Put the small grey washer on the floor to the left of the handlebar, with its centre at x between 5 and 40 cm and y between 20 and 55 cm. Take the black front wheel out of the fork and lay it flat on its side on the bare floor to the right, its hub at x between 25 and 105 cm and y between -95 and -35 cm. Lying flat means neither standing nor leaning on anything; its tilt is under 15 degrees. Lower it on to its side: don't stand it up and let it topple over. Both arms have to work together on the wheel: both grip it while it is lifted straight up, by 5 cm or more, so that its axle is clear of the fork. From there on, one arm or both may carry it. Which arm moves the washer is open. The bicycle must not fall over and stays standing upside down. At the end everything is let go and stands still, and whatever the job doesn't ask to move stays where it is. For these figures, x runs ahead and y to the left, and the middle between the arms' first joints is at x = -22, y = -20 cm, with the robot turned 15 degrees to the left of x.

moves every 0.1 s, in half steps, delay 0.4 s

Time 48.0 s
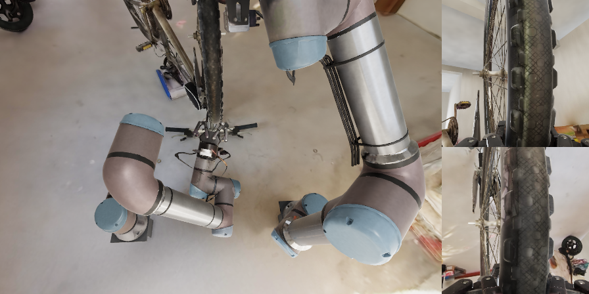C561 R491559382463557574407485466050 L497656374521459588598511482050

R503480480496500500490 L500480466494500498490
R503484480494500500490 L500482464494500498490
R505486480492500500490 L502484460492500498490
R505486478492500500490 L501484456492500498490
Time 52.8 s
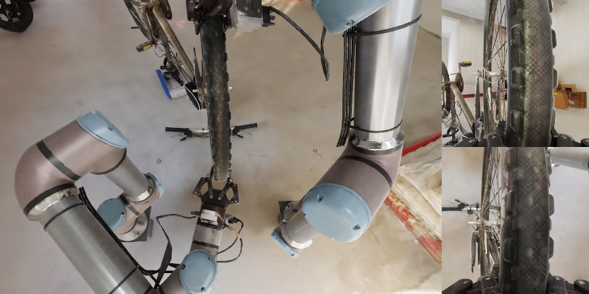C561 R494567360466583544406475475050 L502651312522498598598500478050

R505520482492500500490 L502508462490500501490
R505522482492500500490 L502510462490500501490
R505526482490500501490 L501512458490500499490
R505528482490500501490 L501512456490500499490
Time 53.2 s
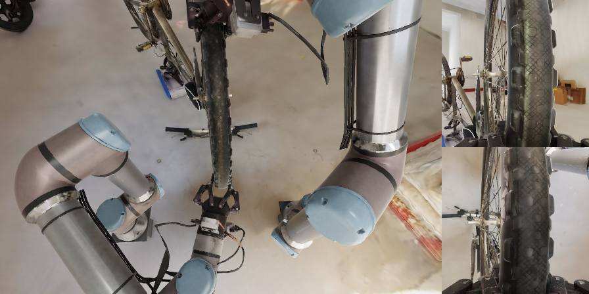C561 R494570358466585540406474477050 L502652306522502598598498478050

R505530482490500501490 L501512454490498499490
R505530480490500501490 L503512454488498499490
R505530480490500501490 L503514452488498499490
R503524484492500500490 L502510462490500499490
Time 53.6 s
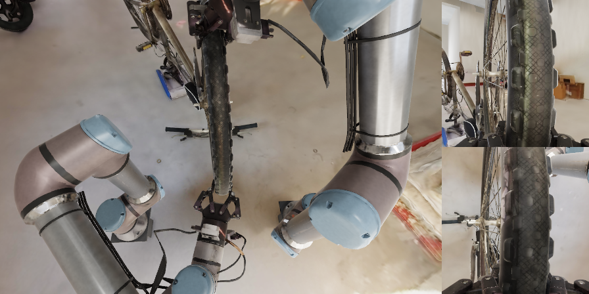C561 R494573356466587537406473478050 L503654302522506597598497478050

R503526484492500500490 L502512462490500499490
R503528484490500501490 L502514462490500501490
R505532482490500501490 L502516460488500499490
R505536482490500501490 L501516456488500499490
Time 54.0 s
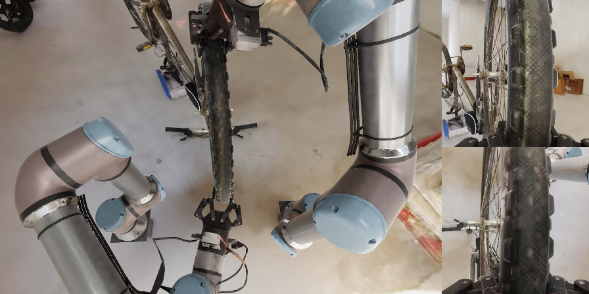C561 R494578354467588533406472479050 L503655296522511597598496479050

R505538482488500501490 L503518456488500499490
R505538482488500501490 L503518454488498499490
R503538482488500501490 L503518454488498499490
R503530484492500500490 L502514464490498501490
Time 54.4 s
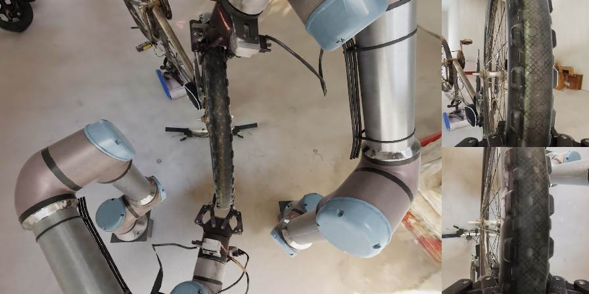C561 R495582353467590529406472480050 L504657291522515596598495478050

R503530484492500500490 L502514464490500501490
R503532484492500500490 L502516466490500501490
R503536484492500500490 L502516464490500499490
R503540484490500501490 L502518462488500499490
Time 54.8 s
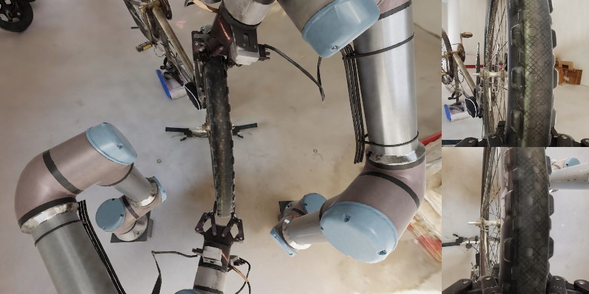C561 R495587351467591524406471482050 L504659286522519596598493479050

R503542484490500501490 L502518460488500499490
R503542484490500501490 L502520460488500499490
R503542484490500501490 L502520460488500499490
R503532486492500500490 L502516468490500501490
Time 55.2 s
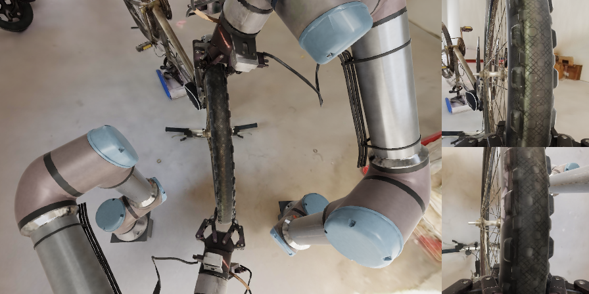C561 R495592350468592521406471483050 L505661282522523595598492479050

R503520490 L501510478494500500490
R502510492 L501506486
R502502494 L500502492498498500537
R502498496 L500502496498498500537
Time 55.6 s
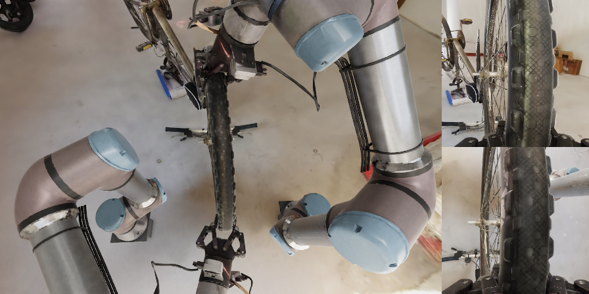C561 R495598348468593516406470485050 L505664277522528593597491479050

R500496496 L498500498498500500537
R502496498 L498500500500500500537
R500494498 L500500500500500500534
R500496498 L500500500500500500520
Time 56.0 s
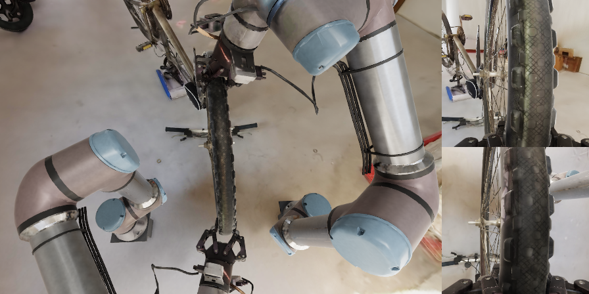C561 R495600348468594515406470485050 L505664275522529593597491480050

R500496498 L500500500500500500505
R500496498
R500496498
R500496498
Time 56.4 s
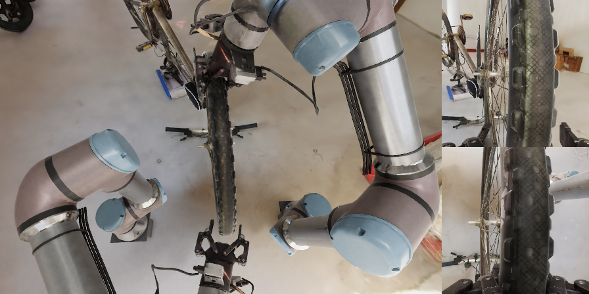C561 R496599348468594515406470485050 L505664275522529593598490480087

R500496500
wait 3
L497496488
L495492478
L492490466
L490488461
L489486457
L487486455
L487486453
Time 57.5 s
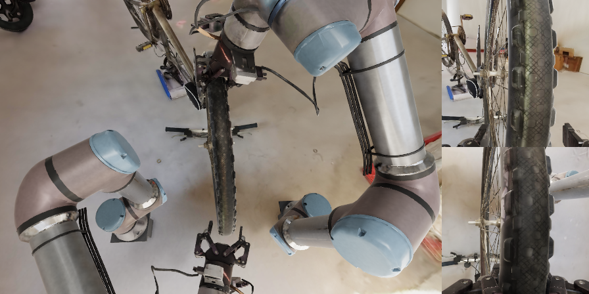C561 R496599347468593515406470485050 L505664274522529593598490480087

L489486455
R508502503 L487486455
R517504509500504500490 L483486457
R525506512 L481486457
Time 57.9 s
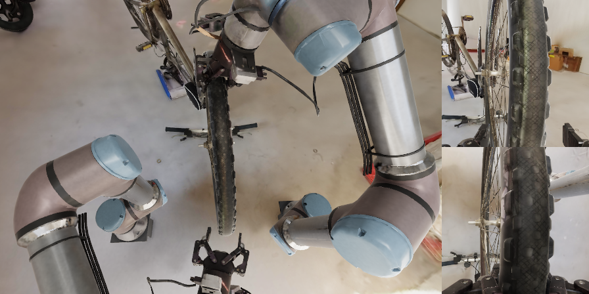C561 R496599347467593515406470485050 L503662269522529593598490480087

R531508514500506500490 L479486457
R533510516500508500490 L479486457
R535510518500508500490 L479486457
R535510518498508500490 L479488455
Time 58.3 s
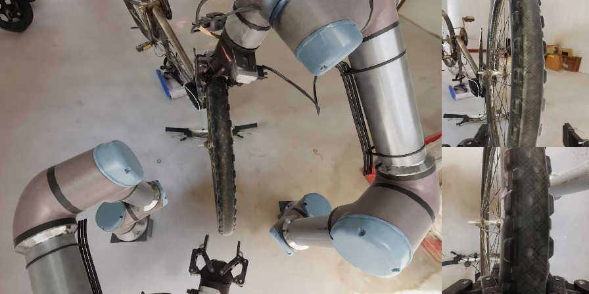C561 R497599348467593516406470485050 L502660263522529593598490480087

R535510518498508500490 L479488457
R537510518498510500490 L479488459
R539510520500512498490 L479488459
R541512519500514498490 L480488461
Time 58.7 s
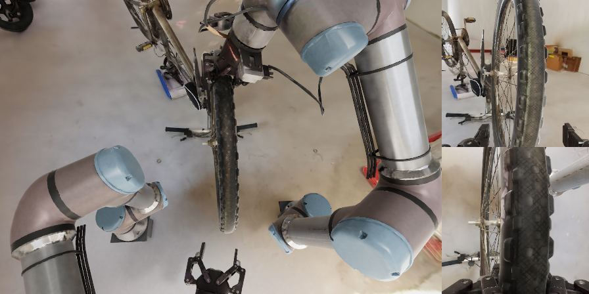C561 R501600350468593517405469488050 L499659258522529593598490480087

R543512521500516498490 L480488461
R545512521500516500490 L482488461
R544512523500518500490 L482488463
R539510520500516500490 L484490467
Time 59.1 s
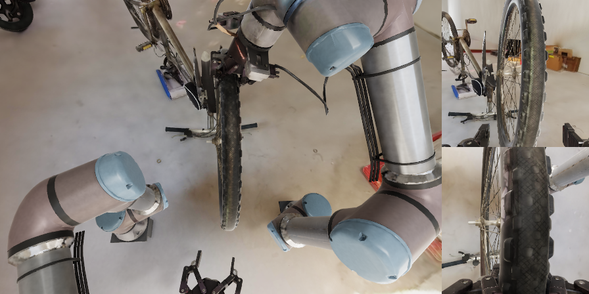C561 R505601353469593518405469493050 L497657253522529593598490480087

R537510520500516500490 L489492477
R539510520500516500490 L491496485
R541510519500516500490 L496498492
R541512521498516500490 L498500496
